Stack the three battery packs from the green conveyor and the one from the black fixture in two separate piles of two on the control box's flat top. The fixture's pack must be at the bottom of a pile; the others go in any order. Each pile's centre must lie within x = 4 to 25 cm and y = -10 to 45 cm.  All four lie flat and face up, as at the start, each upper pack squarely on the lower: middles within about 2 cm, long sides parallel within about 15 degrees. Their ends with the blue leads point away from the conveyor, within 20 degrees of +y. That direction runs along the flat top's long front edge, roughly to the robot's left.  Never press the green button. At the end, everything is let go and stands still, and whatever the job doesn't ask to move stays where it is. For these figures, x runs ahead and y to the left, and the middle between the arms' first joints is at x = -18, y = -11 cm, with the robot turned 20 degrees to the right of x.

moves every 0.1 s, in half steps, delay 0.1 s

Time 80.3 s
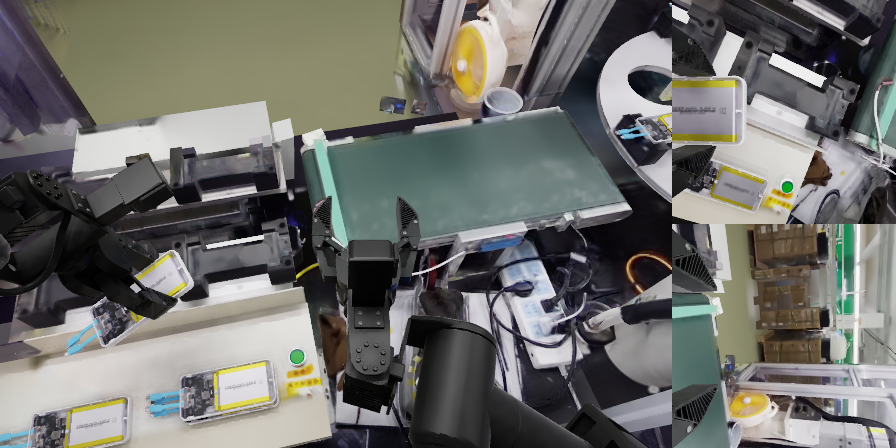C558 R514624338502514599600500498091e583643241 L440643309520597516555502417068e386577240

L464528439493514507490
L464530437493514507490
L464532437493514507490
L462532439493514507490
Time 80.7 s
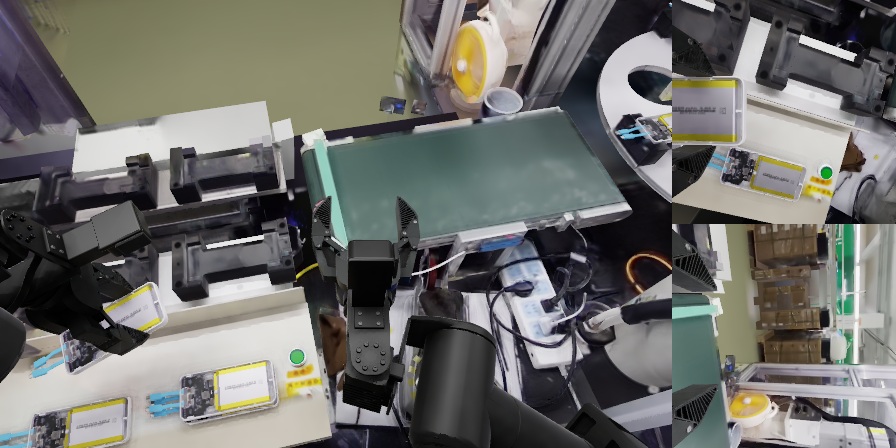C558 R513624338502514599600500498091e584642241 L432648299517598511546502411068e384586226

L461532441495512507490
L461534441495512509490
L463534443493512509490
L463538445495512507490
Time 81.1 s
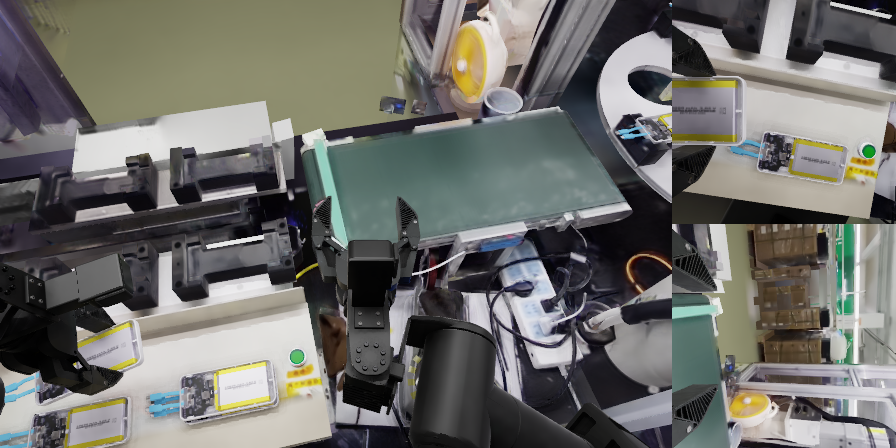C558 R513624338502514599600500498091e584642241 L424654288512599507536503407068e384587211

L462540447495512507490e515500429
L464544447495510509490
L468548448495510507490
L472552452495510505490
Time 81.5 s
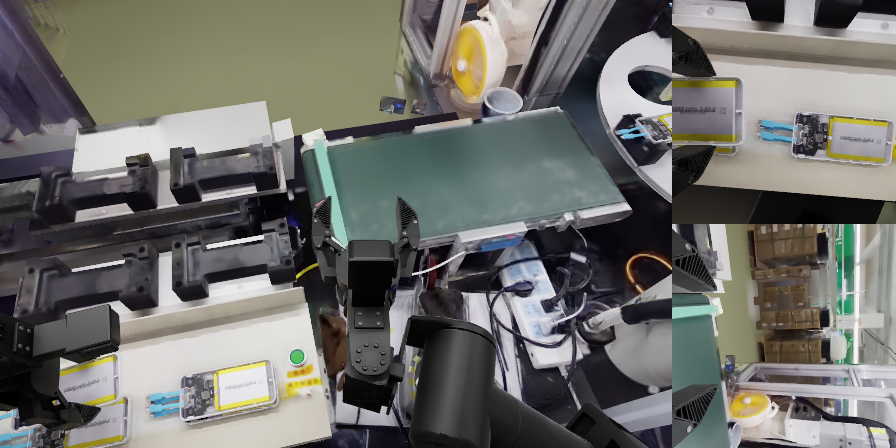C558 R513624338502514599600500498091e584642241 L417661279506600505527504404068e387586198

L471558458495508507490
L478564463497506505490
L483568468496504503490
L488556477
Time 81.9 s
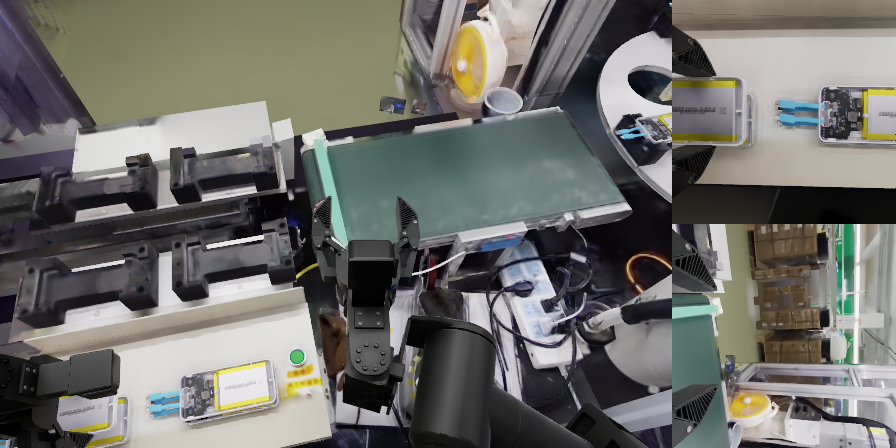C558 R513624338502514599600500498091e584642241 L412673273502600505520504402068e389584192

L496544484
L499530492
L501522492
L499514496
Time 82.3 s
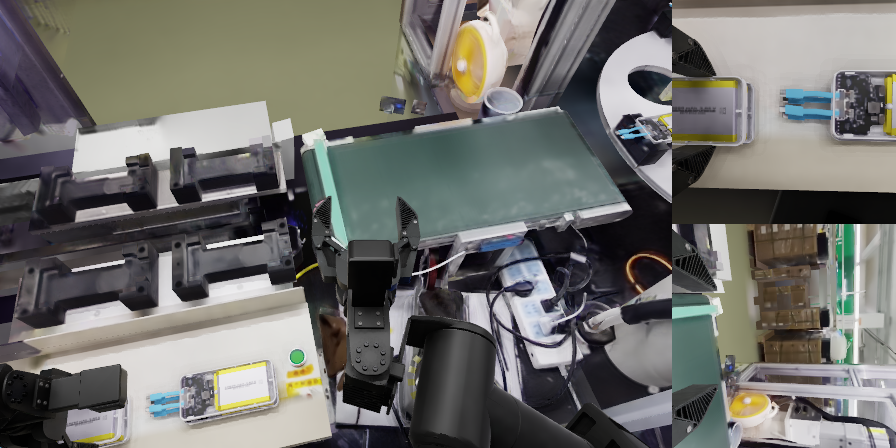C558 R513624338502514599600500498091e584642241 L411680271502600504520503402068e388584193

L499510496
L499506496498500500525
L499504496498500500525
L499504496498500500521
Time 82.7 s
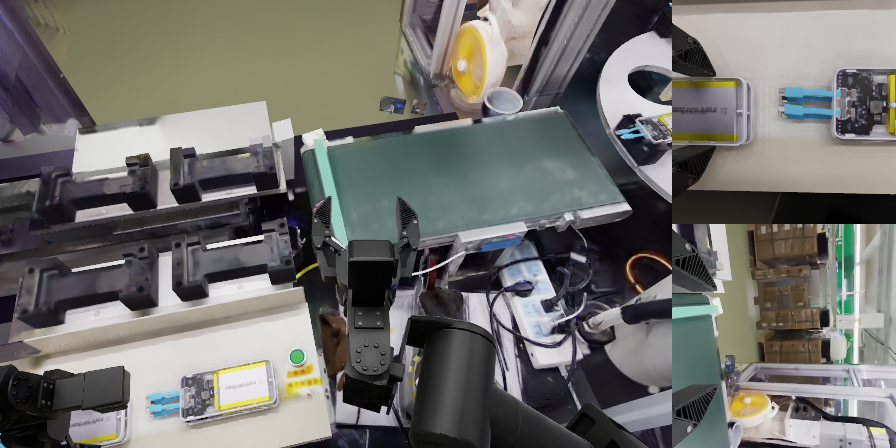C558 R513624338502514599600500498091e584642241 L411681271502600503520503402076e388585194

L499504494498500500509
L499504494
L499502496
hold
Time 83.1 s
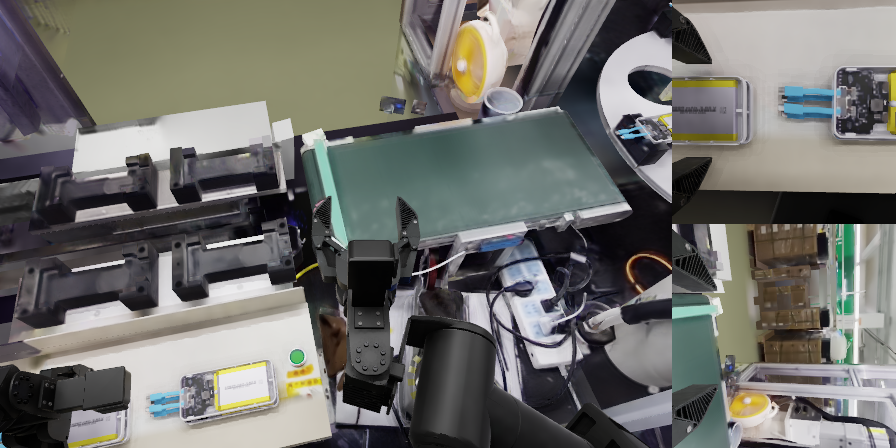C558 R513624338502514599600500498091e584642241 L411682271502600503520502402091e388584194

hold
L500472498
L500448498
L499458506
L499464506
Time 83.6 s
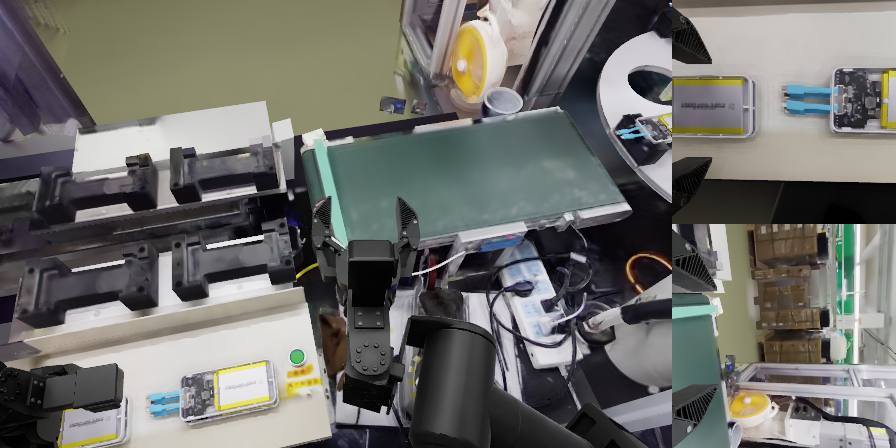C558 R513624338502514599600500498091e584642241 L410676270502600502520501402091e389584192

L502462502
L501462506
L501468506
L501474506
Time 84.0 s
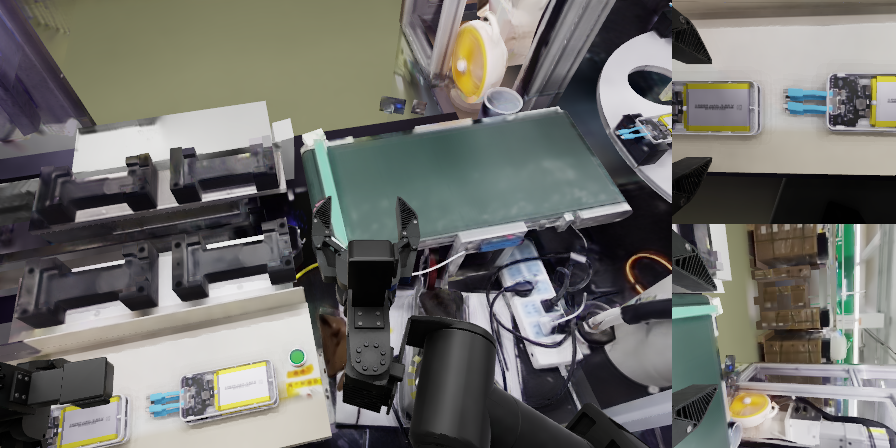C558 R513624338502514599600500498091e584642241 L410670270502600502520501402091e390583190

L501478504
L501482504
L501484504
L503484504
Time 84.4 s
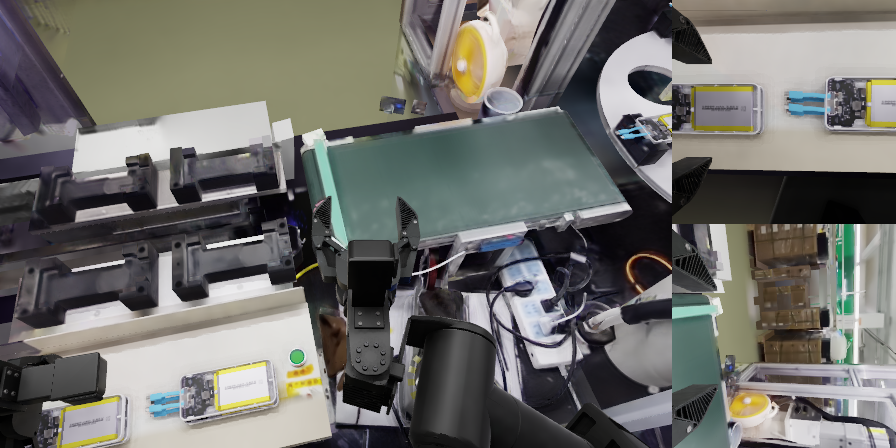C558 R513624338502514599600500498091e584642241 L410666270502600502520501402091e390583189

L503482504
L500486502
L500492502
L502496502
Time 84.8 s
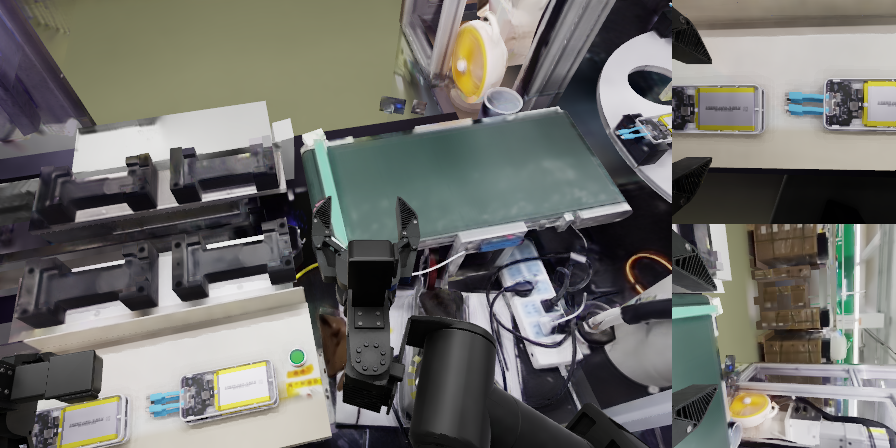C558 R513624338502514599600500498091e584642241 L410664270502600502520502402091e390583188

L503496504
L501496504
L501496504
hold
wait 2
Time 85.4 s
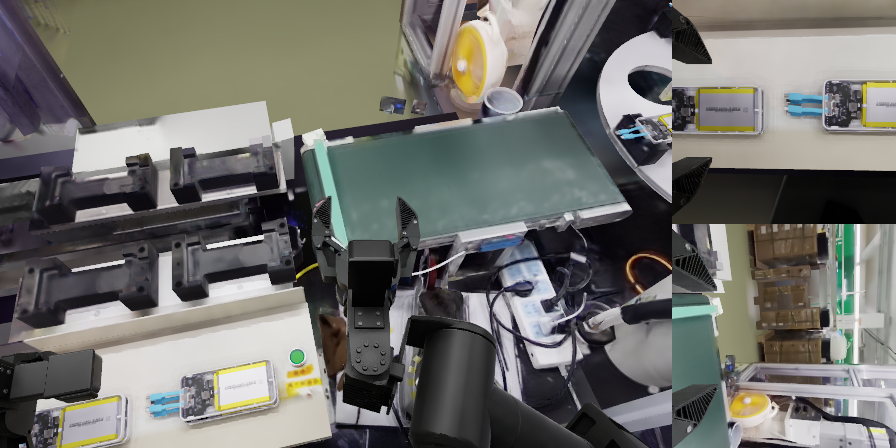C558 R513624338502514599600500498091e584642241 L410663270502600502520502402091e390583188

hold
hold
hold
hold
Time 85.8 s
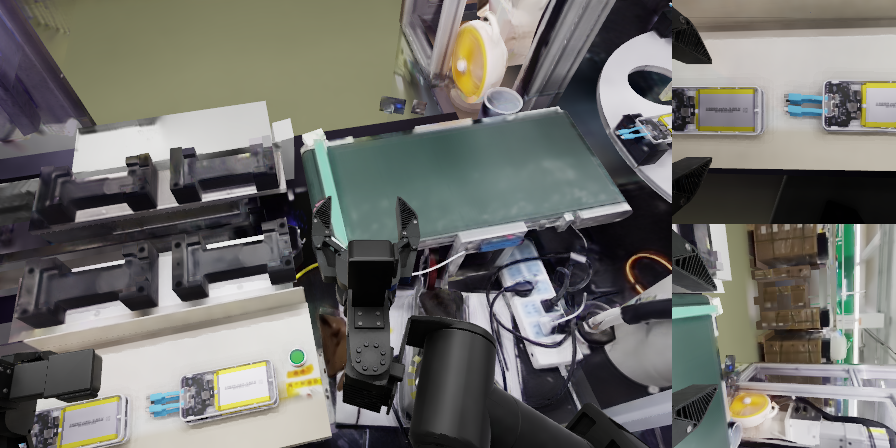C558 R513624338502514599600500498091e584642241 L410663271502600502520502402091e390583188

hold
hold
hold
hold
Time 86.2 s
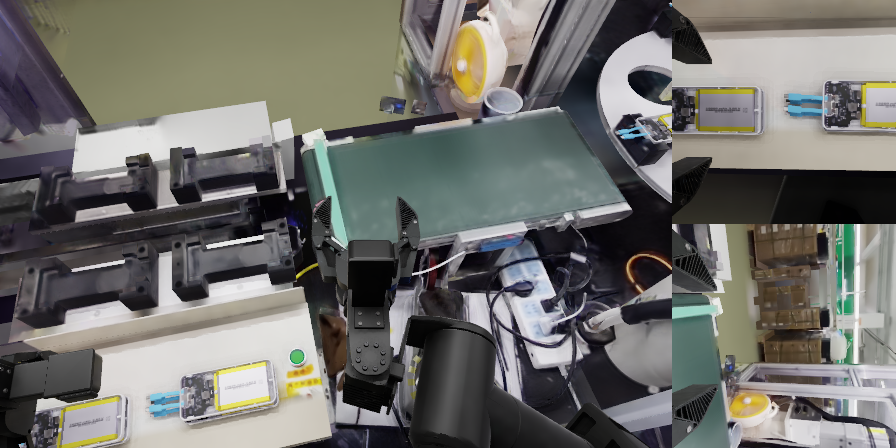C558 R513624338502514599600500498091e584642241 L410663271502600502520502402091e390583188

hold
hold
hold
hold
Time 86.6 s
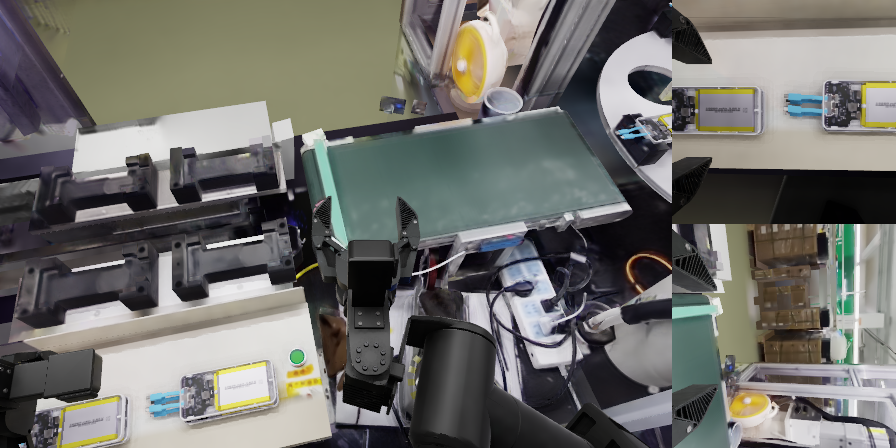C558 R513624338502514599600500498091e584642241 L410663271502600502520502402091e390583188

done
